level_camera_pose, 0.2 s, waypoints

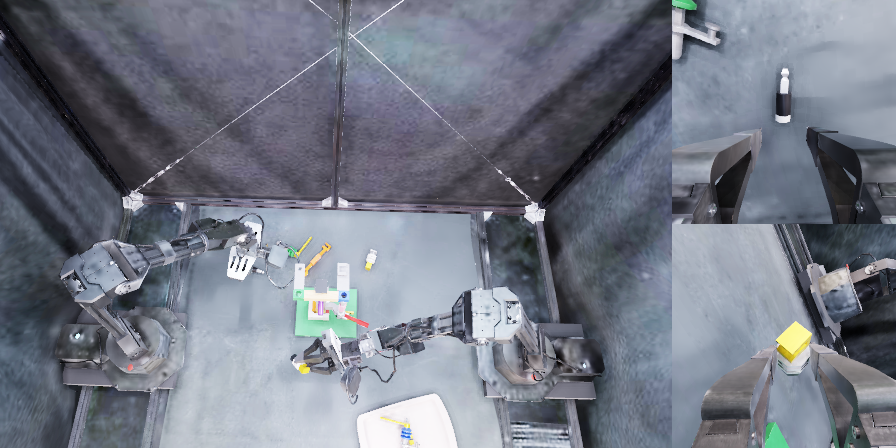R -52 1178 180, -93 25 -25, -33 -86 38, 23. L -205 1201 446, -1 100 1, -23 1 -97, 34. Camera 1256, 2 90 42, 100 -3 0
R487795295407525475467414538023 L449800361499600501477501403034

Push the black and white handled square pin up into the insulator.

R487795295406525475467414538000 L449801361499600501477501403034
